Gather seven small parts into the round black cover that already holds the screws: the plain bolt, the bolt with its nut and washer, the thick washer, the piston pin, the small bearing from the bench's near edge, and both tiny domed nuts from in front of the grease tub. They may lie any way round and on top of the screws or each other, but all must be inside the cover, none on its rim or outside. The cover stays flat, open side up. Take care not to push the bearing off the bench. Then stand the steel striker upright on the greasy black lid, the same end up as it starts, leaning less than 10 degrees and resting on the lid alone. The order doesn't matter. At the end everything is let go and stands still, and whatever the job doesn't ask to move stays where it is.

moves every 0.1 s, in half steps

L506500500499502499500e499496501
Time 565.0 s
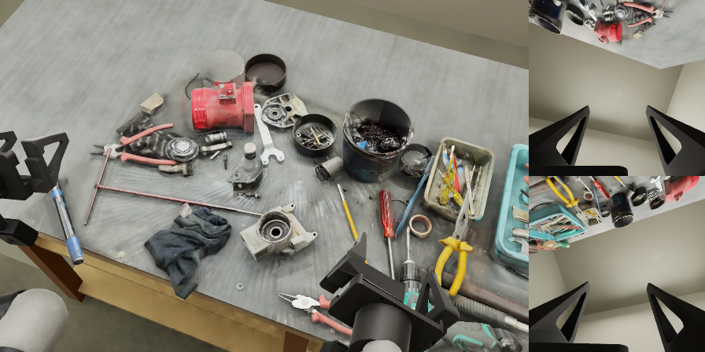C559 R538645310532536587415471543089e550696225 L424647355533537587407529523089e357695296

L520498495490510493500e497486506
L543494490478520485500e494472511
L563490488468528478500e491456517
L578484487459530470500e492446521
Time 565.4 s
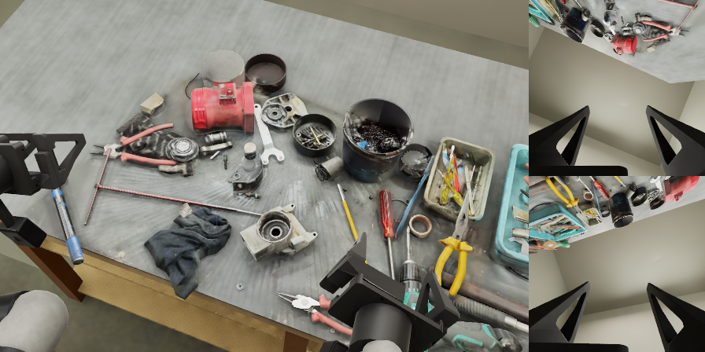C559 R538645310532536587415471543089e550696225 L434646353549546574415544529089e356689299

L588482489446532465500e496436528
L595476496436530464500e500426535
L600472508428524460500e508420541
L605476525419514460500e517418547
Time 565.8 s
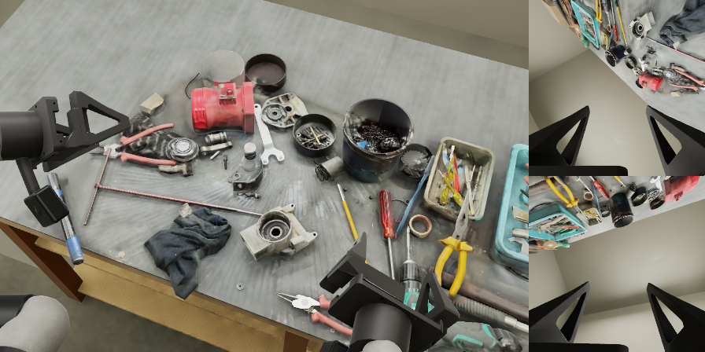C559 R538645310532536587415471543089e550696225 L453641353575554538438577513089e357675306

L604486551412502461500e528420553
L605500575411490466500e540422558
L602522599411480471500e551428561
L599562618409468481500e563436565
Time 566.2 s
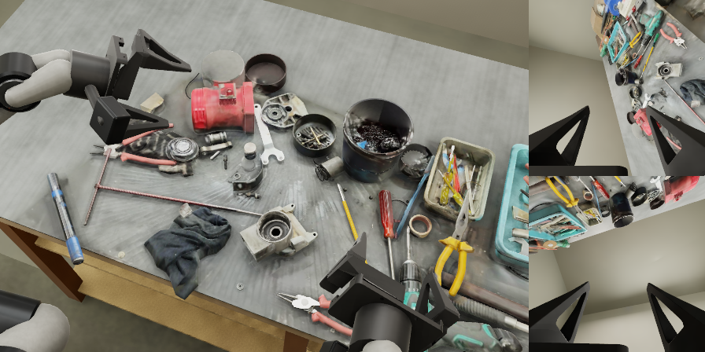C559 R538645310532536587415471543089e550696225 L474642369586549512461580455089e365660317

L590596627410458491500e571446565
L579626620418452503500e580456562
L561652610427448513500e583466560
L545668592436448519500e584478553
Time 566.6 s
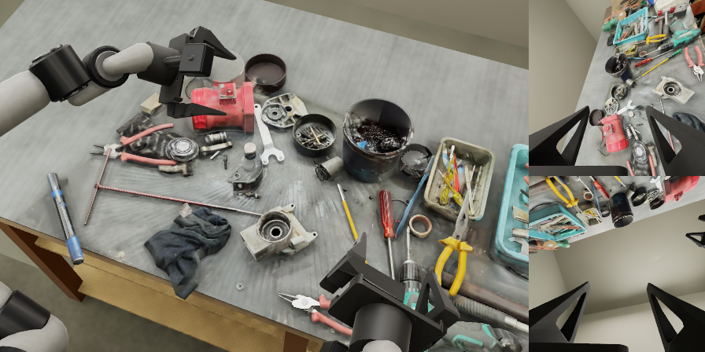C559 R538645310532536587415471543089e550696225 L487669393581558513486539409089e380652329

L527672570444450525500e583486548
L511664550452454531500e579494541
L499648531461460531500e575500534
L492626518469466529500e564504528
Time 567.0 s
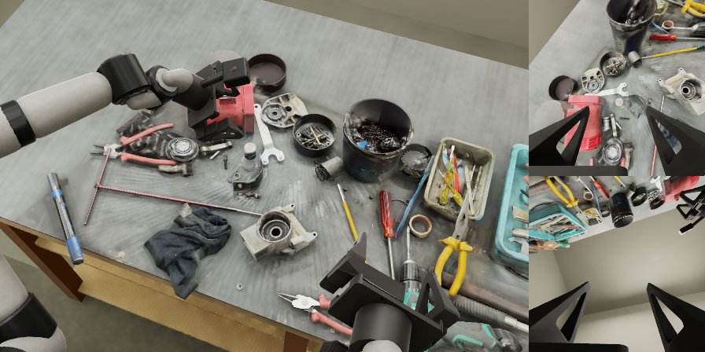C559 R538645310532536587415471543089e550696225 L489698402565575514510510401089e394650337

L488602508476472525500e552506520
L490572504485480519500e541506514
L494540503491490511500e524504508
L497512506498496504500e511502503
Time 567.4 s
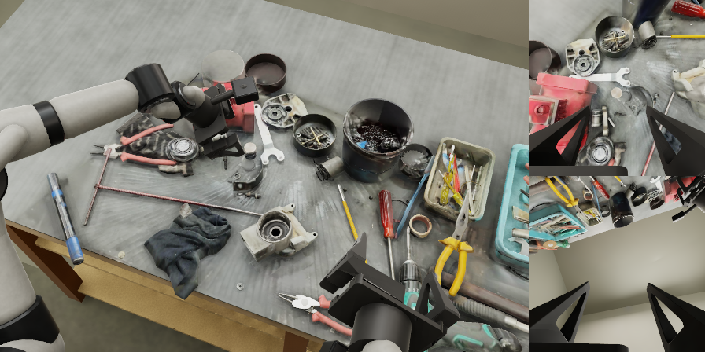C559 R538645310532536587415471543089e550696225 L487714402551585511523500403089e402652340

L498500507
L498496507
L500496506
L500498506
L498496507
L498498504
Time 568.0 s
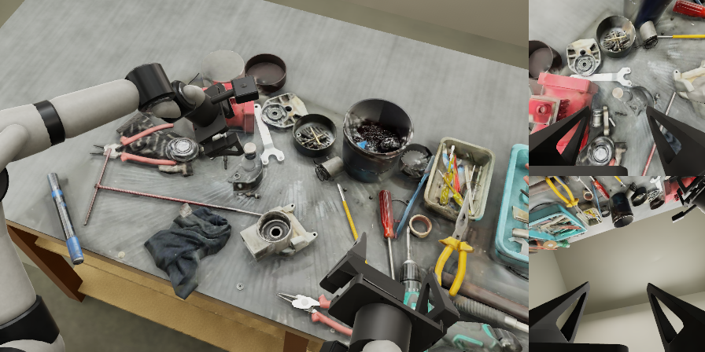C559 R538645310532536587415471543089e550696225 L487714402551585512523500403089e402652340

hold
hold
L506510503499498499460
L511518503499498499460
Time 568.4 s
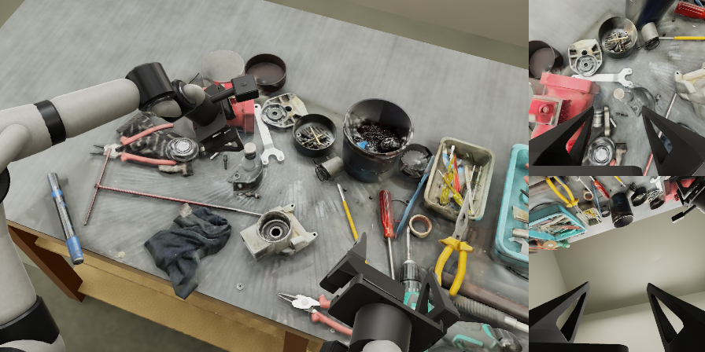C559 R538645310532536587415471543089e550696225 L487715403551585512524500403065e403652340

L515530502500500500467
L516532499500500500487
L514526501
L511518500e514494503
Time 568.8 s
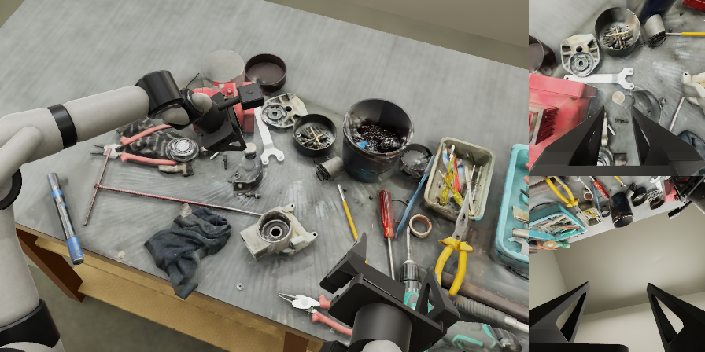C559 R538645310532536587415471543089e550696225 L489721403550586512525499403041e405654341

L510512502e513492502
L510508499
L517506495
L513510496
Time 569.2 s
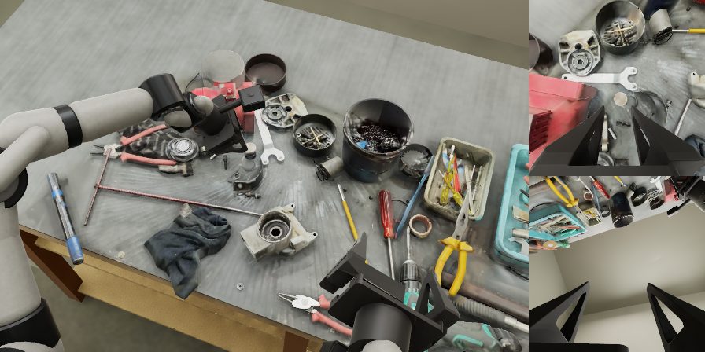C559 R538645310532536587415471543089e550696225 L489723404550586513526500403041e407654342

L513512496
L510508499
L508502500
L506498500
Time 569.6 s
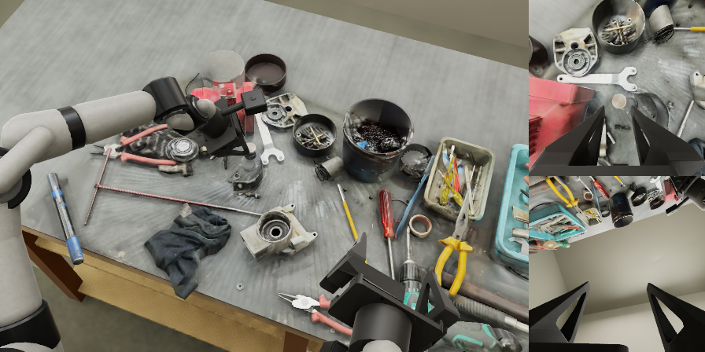C559 R538645310532536587415471543089e550696225 L490725404550586512525499403041e408655342

L507498499
L506498497
L506498497
L504498499
L504498499
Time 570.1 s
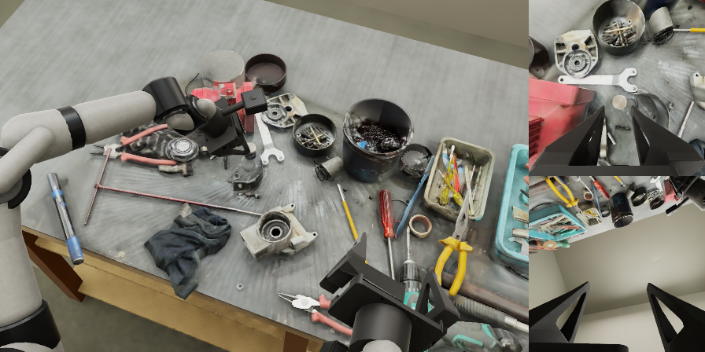C559 R538645310532536587415471543089e550696225 L491725404550585513525500403041e408655342

hold
L507512496
L513524496499504499500
L511530498
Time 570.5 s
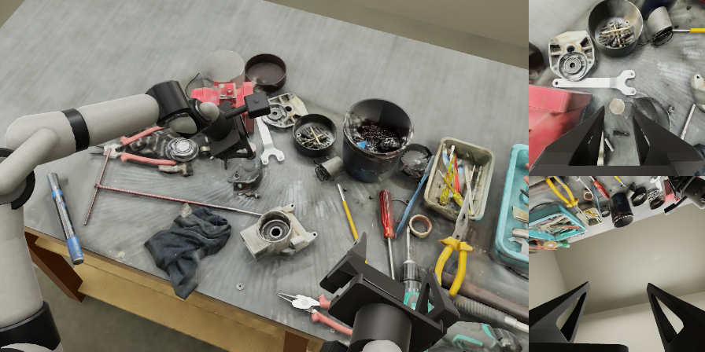C559 R538645310532536587415471543089e550696225 L493727403552585512524499403041e409656342

L507526502
L501516504
L498512504
L496506504500498503460
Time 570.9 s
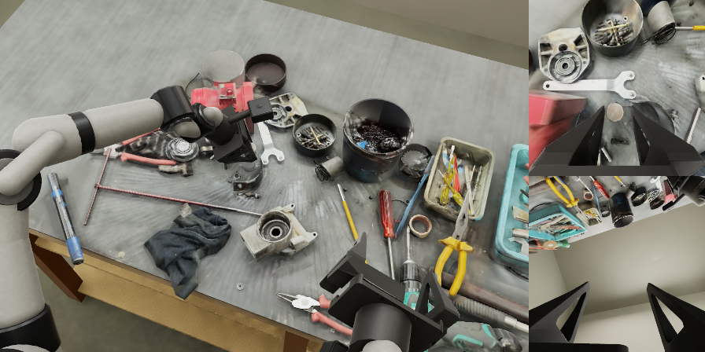C559 R538645310532536587415471543089e550696225 L494730403552585511523498403034e410658343

L497504503501500501460e507492499
L496502504501500501473
L494502503500500503476
L497504500500500503476
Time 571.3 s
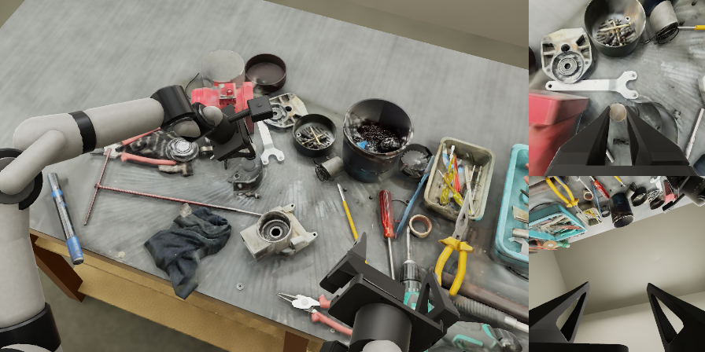C559 R538645310532536587415471543089e550696225 L494730404552585512523499403024e410657343

L497504500499500501476
L494490497
L492478497
L486452497
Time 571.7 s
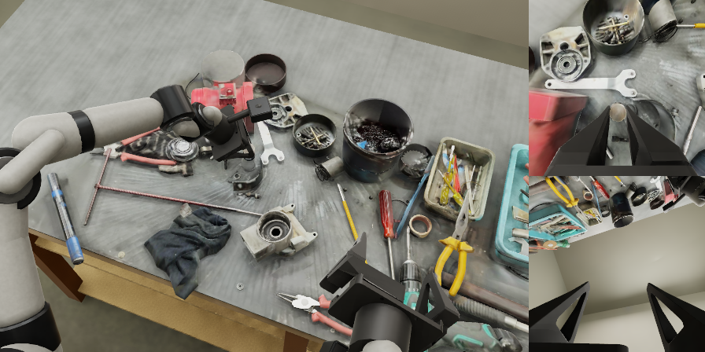C559 R538645310532536587415471543089e550696225 L493729403551585511524499403024e410656343

L485428498
L492444500
L501470499
L503494494
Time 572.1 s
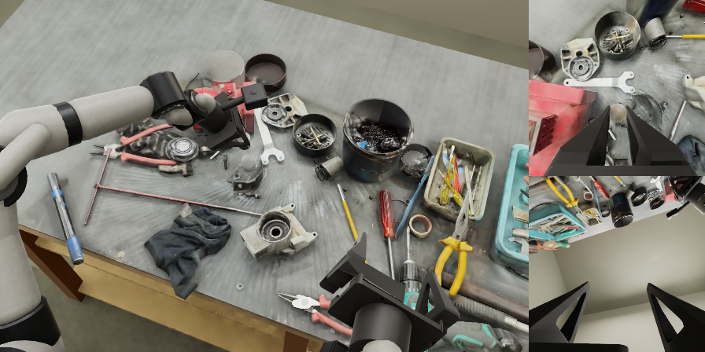C559 R538645310532536587415471543089e550696225 L491721404551585513524500403024e408652341

L500500494
L502498496
L502498496
hold
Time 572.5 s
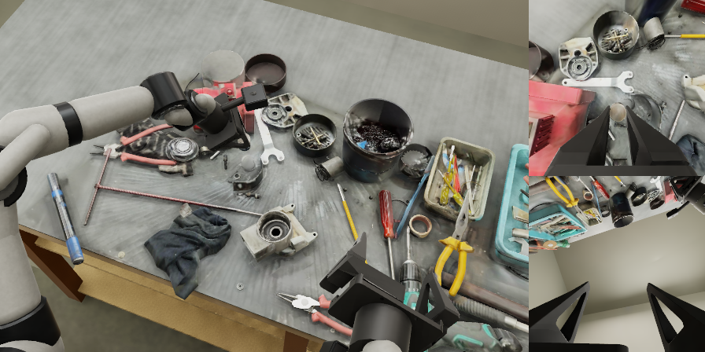C559 R538645310532536587415471543089e550696225 L491721403551585512524499403024e407652341

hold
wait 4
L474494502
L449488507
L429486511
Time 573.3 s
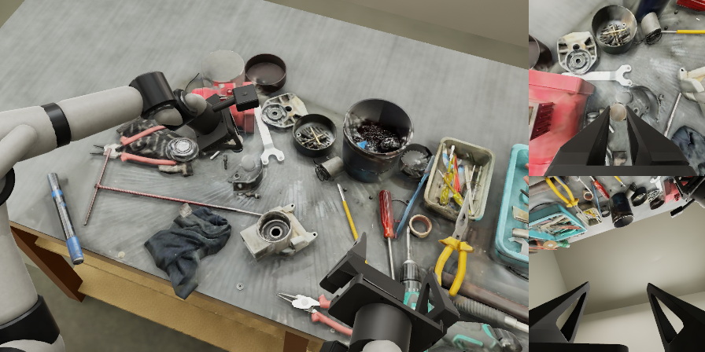C559 R538645310532536587415471543089e550696225 L487720402552585510523497403024e404652340

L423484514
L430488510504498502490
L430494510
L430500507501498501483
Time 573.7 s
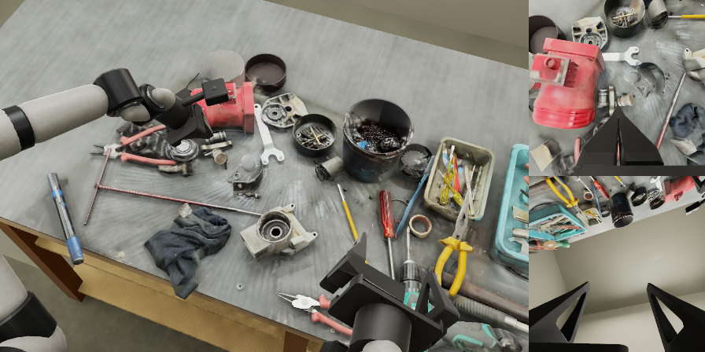C559 R538645310532536587415471543089e550696225 L472718404552585512524499403000e392651337

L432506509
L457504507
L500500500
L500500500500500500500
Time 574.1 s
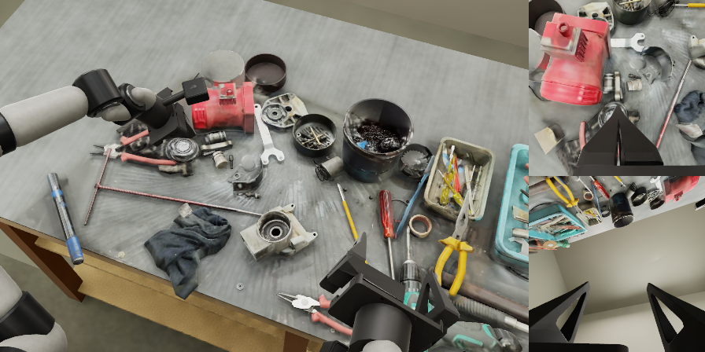C559 R538645310532536587415471543089e550696225 L465719405552585512525498403000e387652335

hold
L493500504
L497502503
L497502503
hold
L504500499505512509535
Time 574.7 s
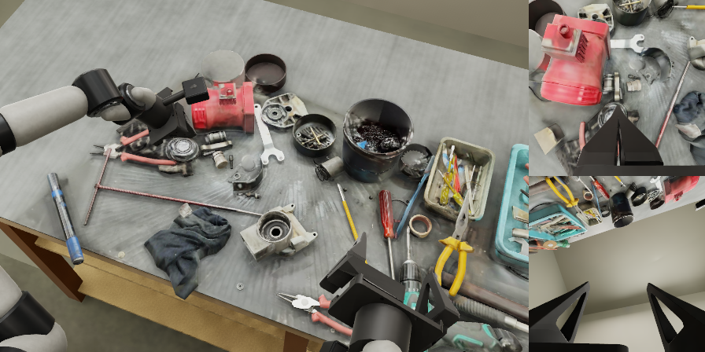C559 R538645310532536587415471543089e550696225 L465718405552585512526498403000e387652335

L509498495509526519535
L517494492512532522527
L519494491512532522507
L514500492511532520500
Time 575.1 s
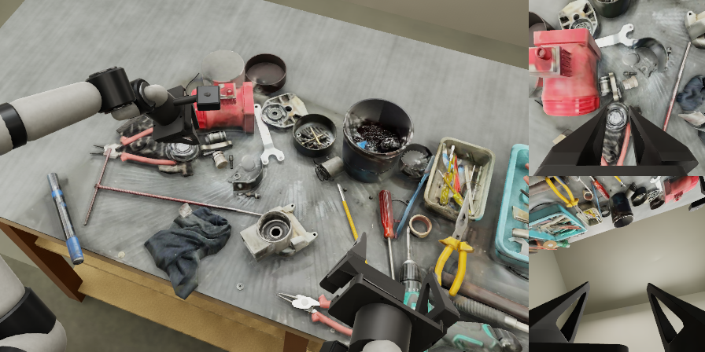C559 R538645310532536587415471543089e550696225 L467718404541591509504508400034e393647336

L514504492511532520500
L513506491510530523500
L515506489510532523500
L514506492512532522500e523494504
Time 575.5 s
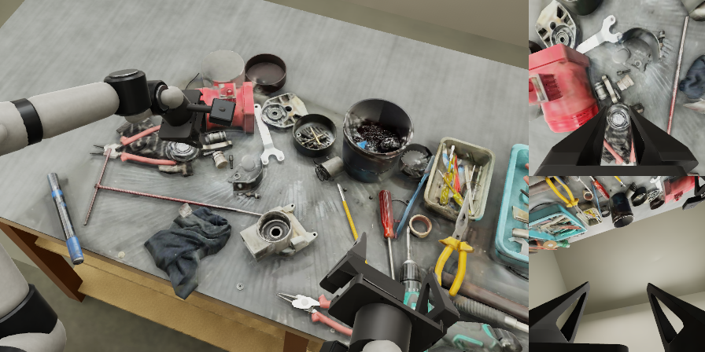C559 R538645310532536587415471543089e550696225 L469718403528595508481514403034e398643336

L513506493511532520500e518500505
L516508491508532520500
L513512491509530522500
L513510493512530522500
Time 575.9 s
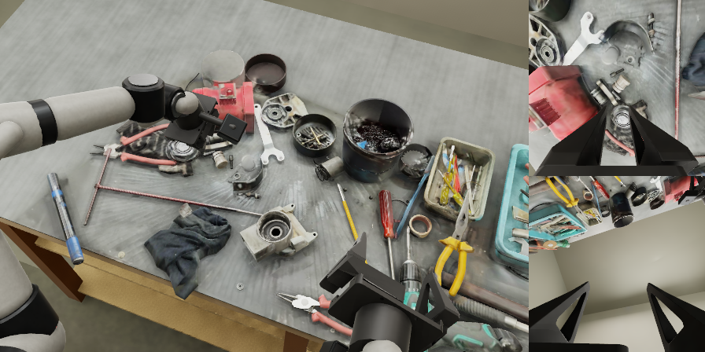C559 R538645310532536587415471543089e550696225 L471719401517598510458516411034e402642337

L513506493512532522500e514506506
L512510492509532522500e510514507
L513514491508530520500
L509516495509530522500
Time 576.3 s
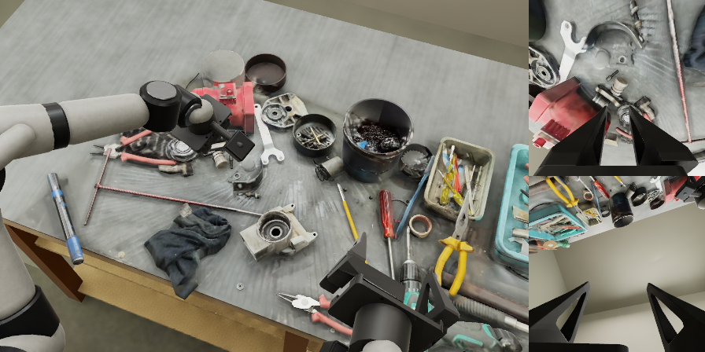C559 R538645310532536587415471543089e550696225 L474720400505599516438515423034e405643337

L513514493509532522500
L510512493509532522500e507516507
L507512493509532522500e503522509
L512516492508530517500
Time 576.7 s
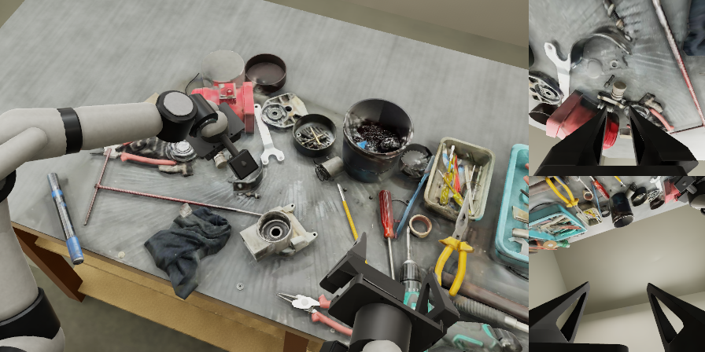C559 R538645310532536587415471543089e550696225 L476722399495597523421510440034e408644338

L506516497509526519500
L509514492505520514500e504518507
L507510493505520514500e500522508
L509512495506524516500
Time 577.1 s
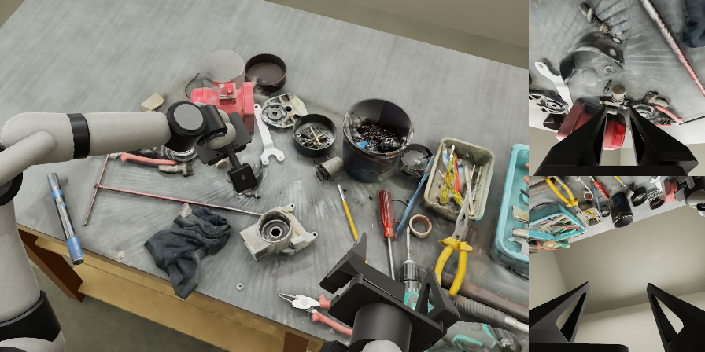C559 R538645310532536587415471543089e550696225 L477723398488595530411504454034e409646339

L504512499507518513500
L504508496501510507500e501512504
Le493514504
L501504499
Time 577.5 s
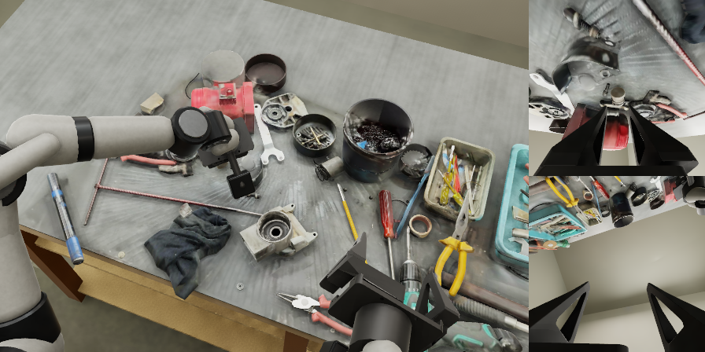C559 R538645310532536587415471543089e550696225 L478725398485594532409500459034e410647340

hold
hold
hold
hold
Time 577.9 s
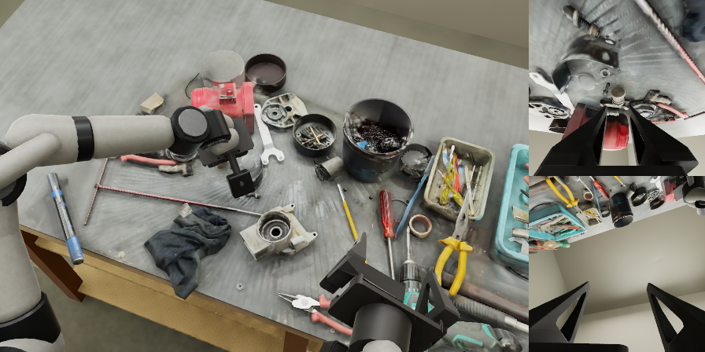C559 R538645310532536587415471543089e550696225 L478725398486594532409500459034e410648340

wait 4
L496520504
L491540511500498497500
L491542508
L494532505
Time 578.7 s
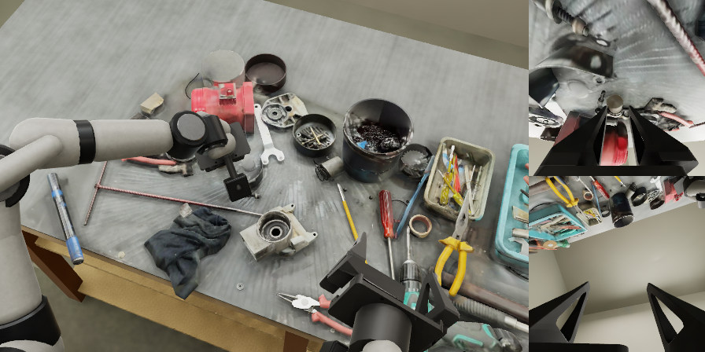C559 R538645310532536587415471543089e550696225 L476731399486594530409499459034e409651341

L503514506
L503510506e498518504
L501508504503500500466e496516504
L500506500500500500466
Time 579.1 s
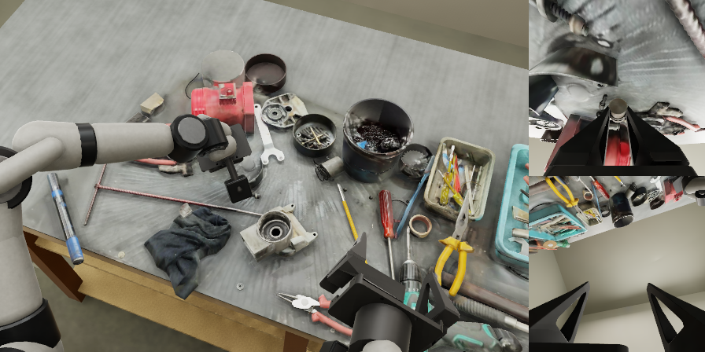C559 R538645310532536587415471543089e550696225 L477732400487594532408501460025e409653341

L497502500500498500476
L499502501500498500476
L499500501500498500476
L500492497
L502484493
L505458490
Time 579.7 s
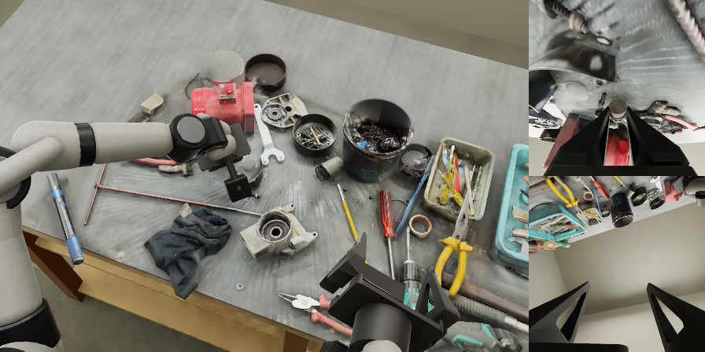C559 R538645310532536587415471543089e550696225 L476732400486594532409500459025e409653341

L506436489
L507450496
L504478499
L500502494
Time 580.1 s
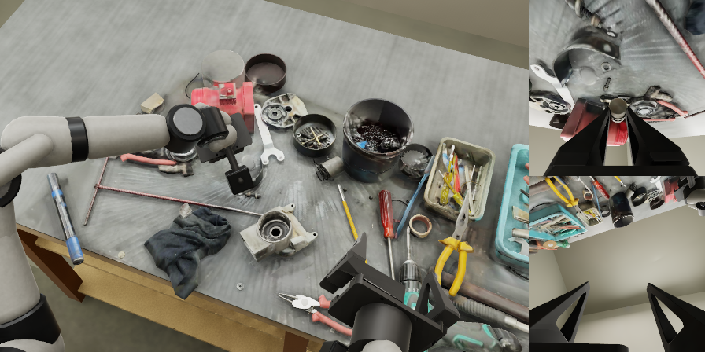C559 R538645310532536587415471543089e550696225 L477723399487593533409502459025e408649340

L499504493
L500502494
hold
hold
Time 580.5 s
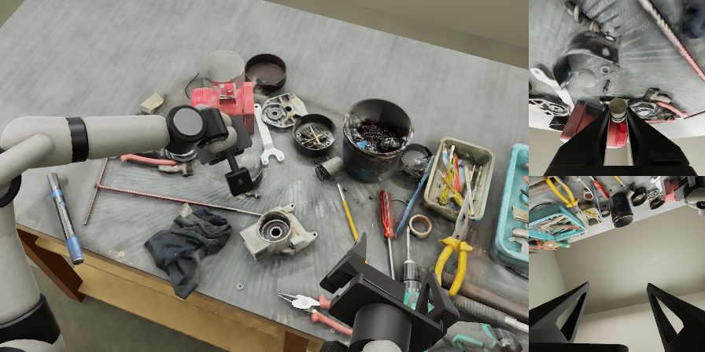C559 R538645310532536587415471543089e550696225 L477724398487594532409501459025e407649340

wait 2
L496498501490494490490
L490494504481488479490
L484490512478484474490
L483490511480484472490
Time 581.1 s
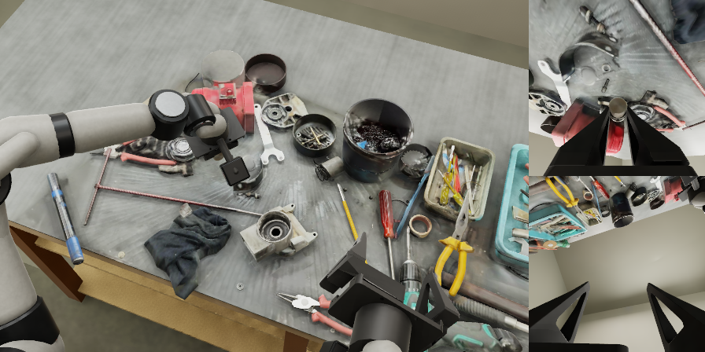C559 R538645310532536587415471543089e550696225 L476723398496598521412506453025e403652340

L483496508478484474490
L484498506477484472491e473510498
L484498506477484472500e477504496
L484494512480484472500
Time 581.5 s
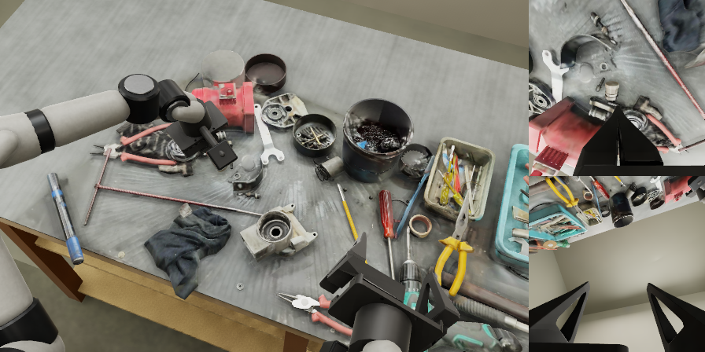C559 R538645310532536587415471543089e550696225 L472723398514599502420512441000e397655340

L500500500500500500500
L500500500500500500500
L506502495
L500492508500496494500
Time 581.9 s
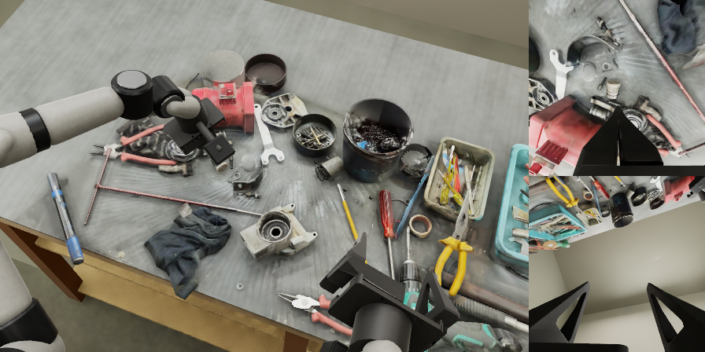C559 R538645310532536587415471543089e550696225 L472722398516599500421513440000e396655339

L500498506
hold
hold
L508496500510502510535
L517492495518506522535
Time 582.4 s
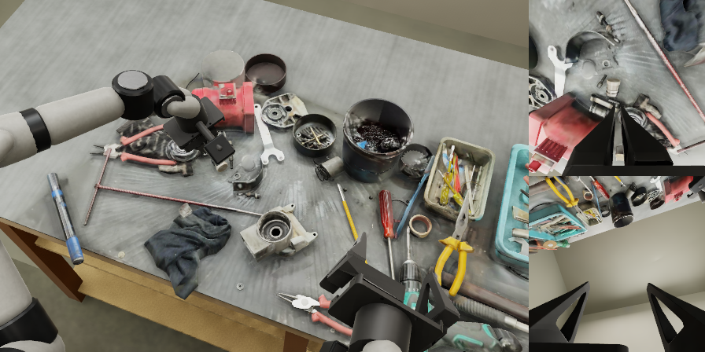C559 R538645310532536587415471543089e550696225 L472722399512599503421512440018e397654339

L526496490520510528527
L526500492519510523507
L516508496513506520500
L510506496508502512500
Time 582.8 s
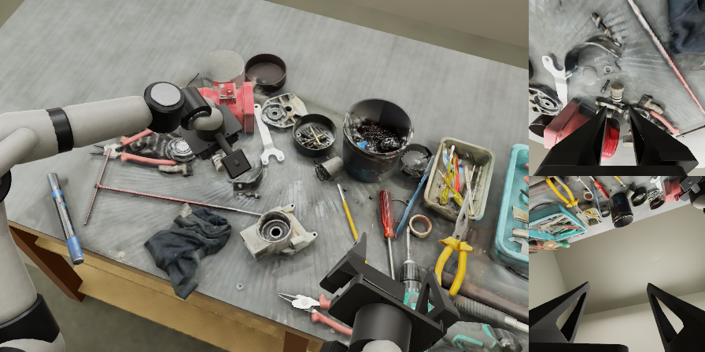C559 R538645310532536587415471543089e550696225 L476723397499599513417506445034e404649340

L506506497508502512500
L507506499511504515500
L510508496512506516500
L509510495512506516500
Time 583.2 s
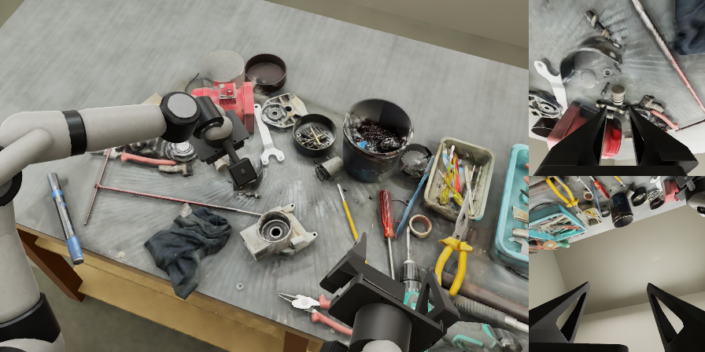C559 R538645310532536587415471543089e550696225 L477724397490598520415502447034e408648340

L506506497510502510500e510510505
L506500500504502504500e500512503
L497504500
L491506503
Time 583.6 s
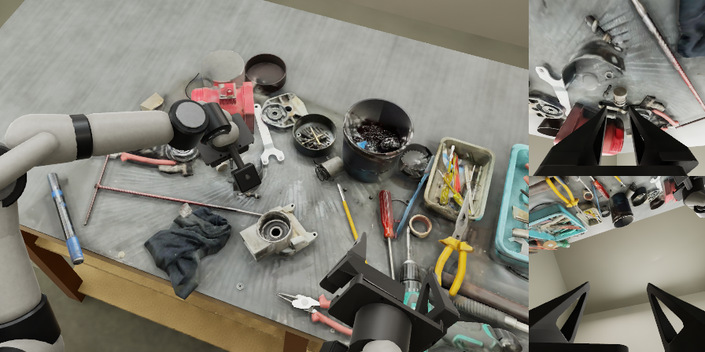C559 R538645310532536587415471543089e550696225 L478724396488597523414502449034e409649340

L496502501
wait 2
L494514503
L489528502500500503500
L490536504
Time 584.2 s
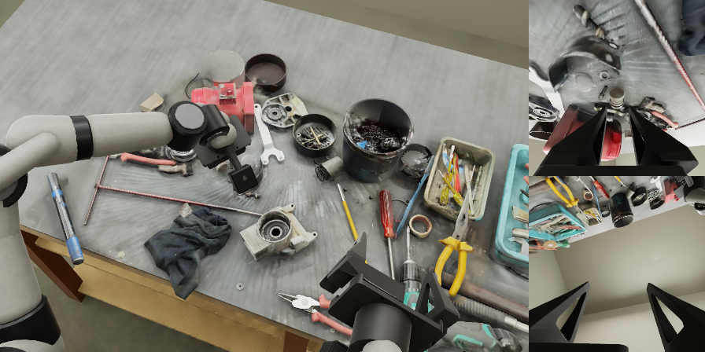C559 R538645310532536587415471543089e550696225 L476727397486596522415499448034e409650341

L498536504
L504528504
L504524504
L503514506
